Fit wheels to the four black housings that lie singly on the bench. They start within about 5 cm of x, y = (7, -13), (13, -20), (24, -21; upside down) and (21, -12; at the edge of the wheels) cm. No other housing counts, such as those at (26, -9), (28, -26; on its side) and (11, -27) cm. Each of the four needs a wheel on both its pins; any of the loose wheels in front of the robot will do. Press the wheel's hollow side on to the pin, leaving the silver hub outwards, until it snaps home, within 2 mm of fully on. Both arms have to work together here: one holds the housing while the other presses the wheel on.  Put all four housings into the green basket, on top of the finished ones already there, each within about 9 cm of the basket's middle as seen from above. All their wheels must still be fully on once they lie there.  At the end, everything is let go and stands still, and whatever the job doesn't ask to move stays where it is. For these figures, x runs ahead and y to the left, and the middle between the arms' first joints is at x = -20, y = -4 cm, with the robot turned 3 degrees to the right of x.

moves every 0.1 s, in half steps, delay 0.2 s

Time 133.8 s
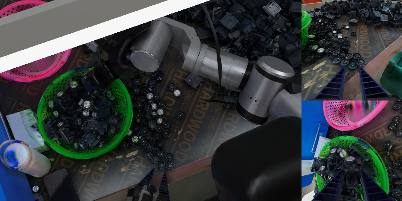C573 R459765342438578499559547566040e560702318 L506791287530534589595500468031e464719181

R507516505508496497490
R505512504506498496490
R505508504
R502506501
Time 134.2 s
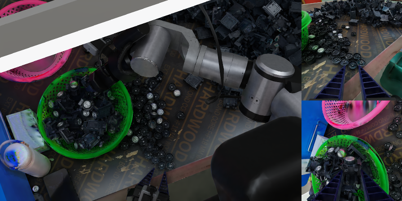C573 R459768342438579501558544569040e560702318 L506791287530534589595500468031e464719181

R504506501
R504504501
R503504503
R503504503
R504504501
hold
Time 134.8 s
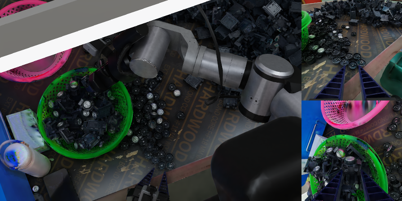C573 R459768342439579502558543569040e560701318 L506791287530534589595500468031e464719181

R504504501
R504504501
R504504501
R506504502
R506504502
R505506504
R505506504
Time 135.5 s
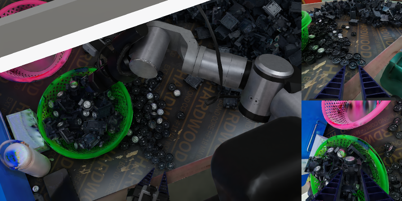C573 R459768342438579502558544569040e560701318 L506791287530534589595500468031e464719181

R506506502
R504504501
R504504501
R504504501
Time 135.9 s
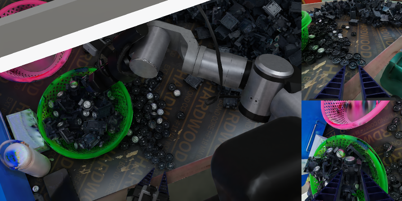C573 R459768342439579502558543569040e560701318 L506791287530534589595500468031e464720181

R504504501
R504504501500500500514 L504510501
R504504501500500500511 L506522502
R506504502500500500508 L508524507
R505506504 L508522512
R509486504498510495505 L509512516
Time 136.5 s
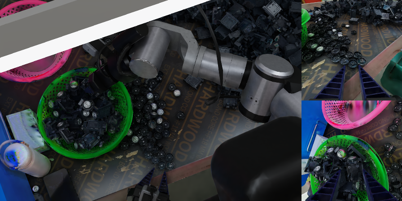C573 R459768342438579502557544569049e560701318 L506794288530534589595500468031e465721183

R512468503493520491505e507472520 L510506517
R516446504494524489500e510462528 L509504514
R527440509494526487500 L504502510
R522450504495518491500 L502502505
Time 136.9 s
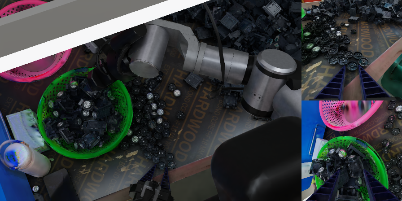C573 R460763342442581504566544561053e561699320 L508796291530534589595500468031e466724185

R534458507495516491500 L503502503
R549456511493522491500 L501502503
R550452516494522493500
R555466513494522493500 L501500503499500502477
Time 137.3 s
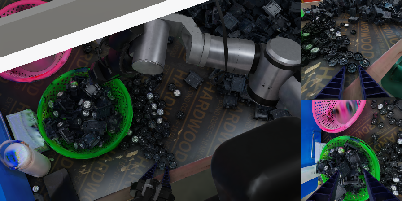C573 R467754343450586509578541547054e564693325 L508796292530534589595500468031e466724186

R565478515493524491500 L501500503499500502477
R566486513493522491500 L502498501500498500485
R566496513492524493500 L502500501501500498485
R569506515490524492500 L504498501501500498485
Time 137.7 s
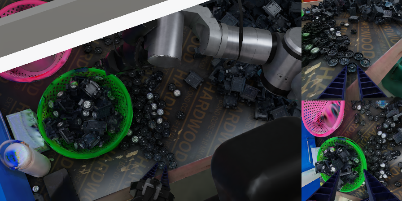C573 R479748345457590512587537531054e572691329 L508796292529534589595501468023e467724186

R569512515491522490500
R566516513493524491500 L503488499497500501490
R568522512493524491500 L503478499495502502490
R566524513493522491500 L503472499495500502490
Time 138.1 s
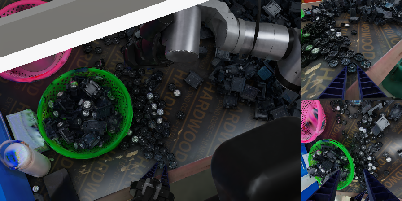C573 R494750348467593513594532512054e580692331 L508796292530535589595501468023e468724185

R563526515490524492500e532524496 L499472497489502506490
R564532513490526492500e531526493 L501472496481504510490
R562534512490524492500 L497468501483502510490
R559536513493524491500 L494474498481502510490
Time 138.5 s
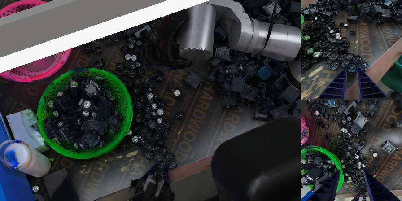C573 R506755350474596513596527496054e586694331 L508791292530542585594503466023e472722180

R559540513493526491500 L493480495478504511490
R558542512491524490500 L493482497480504512490
R556548512491524490500 L493486497480504512490e553514508
R554554511492524488500 L491492496478504513490e545518516
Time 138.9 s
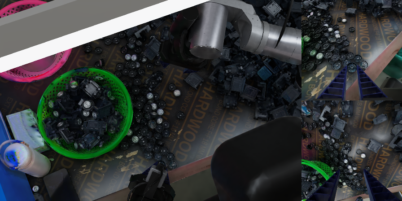C573 R517762352482598511596520478054e592698330 L507787291528557577592505462023e483722176

R552554510492524488500 L491492496480504512490
R546560508492526488500 L488492497480506513490
R542566504490528487500 L487494495477506514490
R532554500491522490500 L489492500483504510490
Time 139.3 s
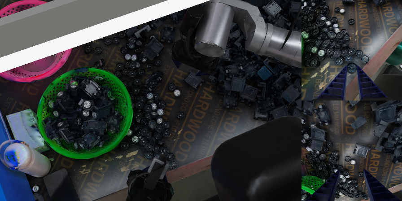C573 R527772354491599507591512461054e594701328 L505787289525572565590507458023e489726180

R521546502493520491500 L488494497480506513490
R514548501491522490500 L484496491472508517490
R511532500494560493500 L485490494469510518490e445534584
R509510504499598497500 L481492493469510518490e247476653
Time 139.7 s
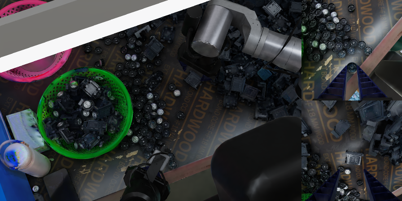C573 R532782354498600502584503446054e593704326 L501787287518585550588509453023e486731190

R504500500499606502500 L477494493470512520490
R503500499499606502500 L459504479463514528490e227338778
R501500498499608502500e507538473 L434506471455510538490e322326773
R501500498499608502500e501540470 L415506475454506544490e409334739
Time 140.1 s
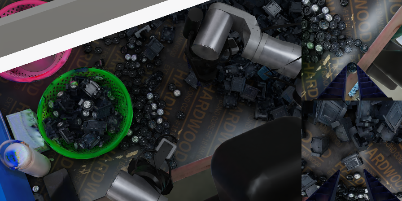C573 R533785355501600501530501405054e593708324 L504785287517593534583505445023e459728215

R501500498499608504500 L418506484457506543490e475366692
R502500501499606502500 L439508497464510535490e518410639
R501500498499560502500 L469518503468510526490
R501500498499514502500 L485528494468510522490
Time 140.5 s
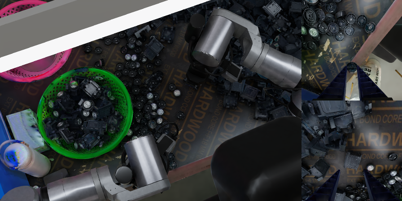C573 R533785355500600501451501413054e593714319 L494786282497600504579505439023e441705254

R506500502 L488530497474508517490e555486563
R506500502 L489526500481504514490e547486549
R506502502e509488510 L493522501485504511490
R506502502e510486513 L496516499488504508490
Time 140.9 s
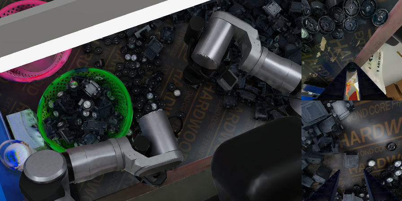C573 R532785354499600500438500422054e592716318 L492791281483597484574502433023e451700270

R507502505 L497514497491502505490
R506502502 L497512497494502504490e524478527
R506502500 L498512495494502504490e526472532
R506502500 L495506502498502506490
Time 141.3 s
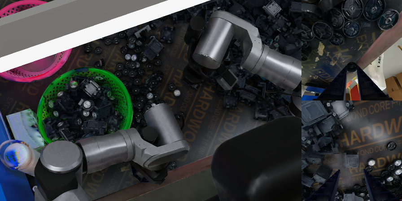C573 R532785354499600500437500422054e593714319 L491795281478595477573500432023e457700274

R506502500e506490507 L497504497
R506502500e506490507
R506502502 L499502497498500499514e502494505
R504502500 L499502497498500499506e502494505
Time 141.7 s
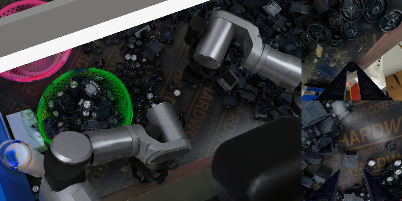C573 R532785354499600500437499422054e594714320 L491796281476594476573501431023e460697278

R504502501
R504502501
R504502501
R504502500
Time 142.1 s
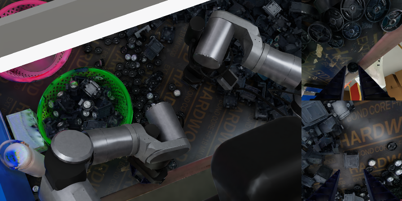C573 R532785354499600500437500422054e594713320 L491796281477594475573500432029e459696278

R504502500
R504502501 L500500500509502493500
R504502500 L500500500516500487500
R504502500 L499500493521500480500e442470472
R504502500 L501502492526502474500e433472458
R504502500 L497498492526502474500
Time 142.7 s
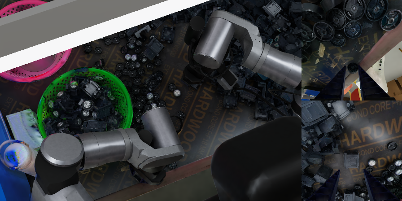C573 R532785354499600501437500422054e594713320 L491796282483597484573501432029e454694275

R504502500e505488509 L501498487524500473500
R504502500e506486511 L503500488520500476500
R503500503 L503500488516500481500e453512429
L502500490508500490500e473514455
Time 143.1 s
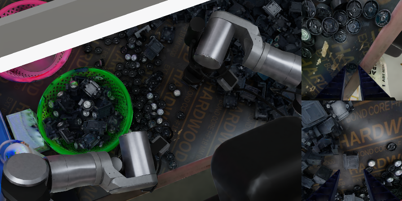C573 R533785354499600500437500422054e594712321 L490796282502600504573501431029e441690265

L504500491
hold
hold
hold
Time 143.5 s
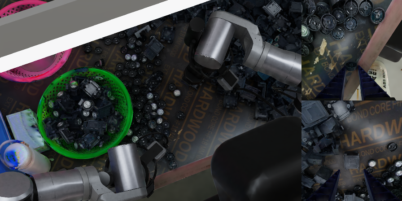C573 R533785354499600500437500422054e595712321 L491796281508599509572500431029e435691257

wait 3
R500510500 L498500499
R500522500 L497502501
R501542498499500497500 L497502501500500500479
R504556495500502496500 L498502499500500500479
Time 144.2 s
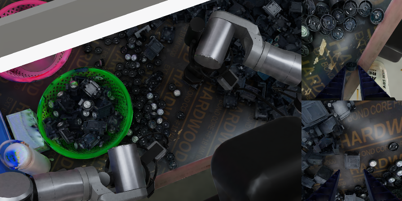C573 R533786355499600501437500423054e594712321 L491796281508599509573500431029e435691257

R504548495 L500500500500500500486
R504536495 L500500500500500500486e497510490
R501518496 L500492500500494496486e490504481
R502508494 L500484500500488494490
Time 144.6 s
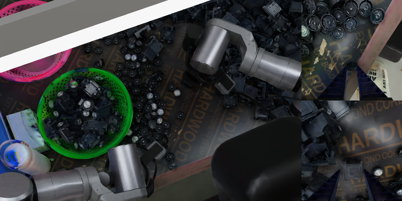C573 R533795355501600501436501423054e592714319 L491796281508599509572500431023e435691256

R499502497499500497461 L505472504500484489490
R499502497499500497461 L509464504499480487490
R498500499500500500475 L511460511501480487490
R501500498500500500476 L517458516503482488490
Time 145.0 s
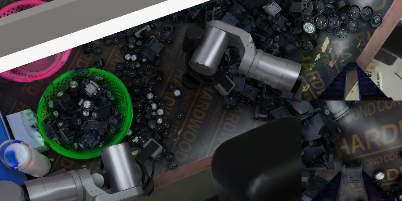C573 R533796354502600501436502423040e592714319 L491792281513599510579496439023e433690253

R501478498500500500476 L522460520503480488490
R503458499500500500476 L524462520501480487490
R494446500496504509490 L525464523501480487490
R489444500491508518490 L526464527501480487490
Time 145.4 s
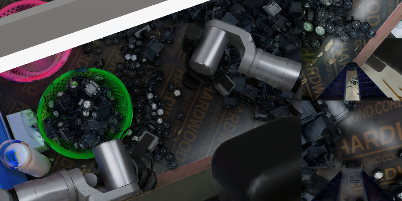C573 R534794354503600500436502423040e592714319 L495784283520597512587488451023e430686250

R490448494486510525490 L528468526501482487490
R487450488484512530490 L527470528503482488490e499510493
R483452483483514532490 L529472529501480487490e501516492
R482456480481514531490 L531476525499480487490
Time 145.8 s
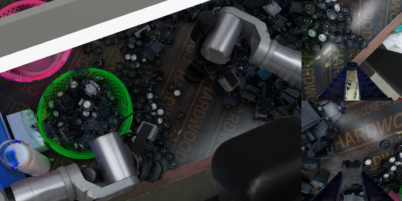C573 R532783352489599492433487427040e598712320 L500777288526595516591481464023e430685250

R479460477481512531490 L529478529501480487490
R478460478484514530490 L530478527501480487490
R476464473484514530490 L531478530501480487490e507532494
R475466471482514529490 L531480530501480487490e510540491
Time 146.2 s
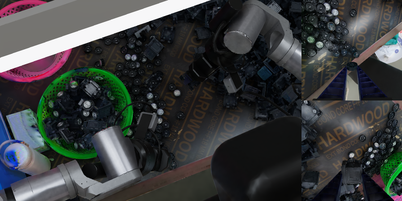C573 R527775347466592481432462437040e606714317 L506772294532592521594472478023e431688250

R476468469482514529490 L530482532501480487490
R473470470483514532490e513536456 L528482533501480487490
R472474467481512531490e509538452 L527484535501480487490e515544495
R473474465481514531490 L527484535501480487490e527574481
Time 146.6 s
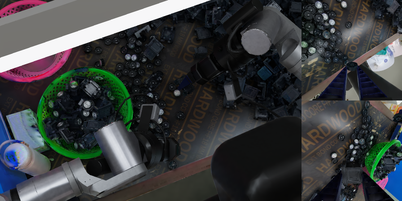C573 R522768340446580473438441449040e611719311 L512768300537589526593464492023e433694249

R475476471482514529490 L527486535499478487490
R478480470482514529490 L526486536500478485490
R482484480485512526490 L522488537499480487490
R490490487488508519490 L514490534498482488490e546562486
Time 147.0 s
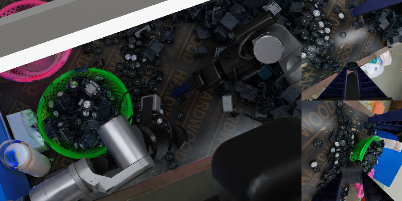C573 R516763332428562469449422464040e612726302 L518765308541585532589455505023e438706247

R494494498493508512490 L511492526499486491490e537546489
R497498501498504506490 L505496519500488494490
L503496519500490494490
R500496504 L503498519500490494490
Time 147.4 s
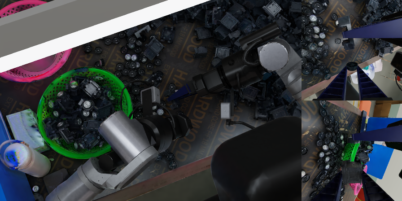C573 R513762329419550469457414472040e613729296 L521762314543582537584449516023e446717245

R500496504 L502498516500492496490e527528491
R500496504 L503500510497494497490e527526491
R500496504 L500500511500494496490
R500496504 L498500510500492496490
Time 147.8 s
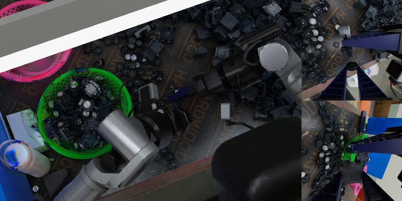C573 R513762329419550468457414473040e613729295 L522762317544581540581446521023e450721244

R501498503 L497498512500492496490
L498498510500494496490e522520489
L498500506e522520489
hold
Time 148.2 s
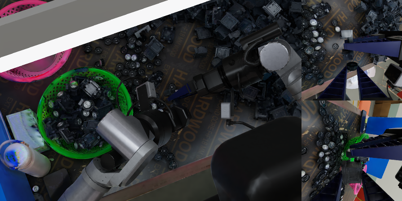C573 R513762329419550469457414473040e613729295 L521761319544579542579444525023e452724243

hold
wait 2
L501502503
L500504506
L497502512
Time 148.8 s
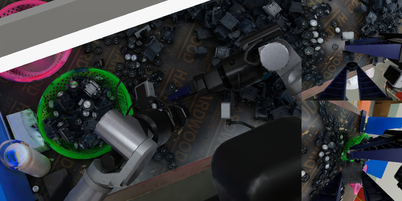C573 R513761329419550469458414473040e613729295 L521761320544579542578443526023e454726242

L496498516
L497496512e512508503
L497496512e514508503
L496498511
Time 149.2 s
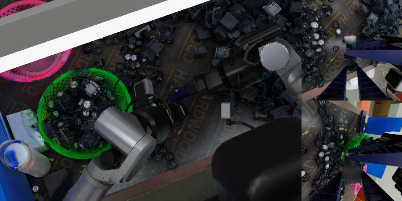C573 R513761329419550469458414473040e613729295 L521762322544579542578443526023e455726243

L495498513
L495498513
R500498496 L492498514
R500498496 L493498512
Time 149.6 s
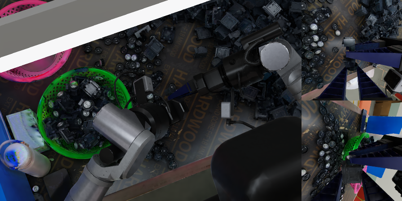C573 R514762330419550470457414472040e613729295 L520762323545579541578443526023e456726244

R498498495 L494498510
R497498492 L494498509
R497498492 L494498509
R497498492 L494498509
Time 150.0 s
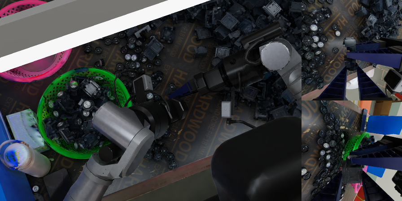C573 R514762330419550470457414472040e613729295 L520762323545579541578443526023e457726244

R497498492 L494498509
R497498492 L494498509
R497498492 L494498509
R497498492 L494498509
R497498492 L494498509
R497498492 L494498509
R497498492 L494498509
R497498492 L494498509
R497498492 L496498509
R497498492 L497498512
R497498492 L497498512
R497496492 L498498510
R497498492 L497498507
R497498492 L497498507
R497498492 L497498507
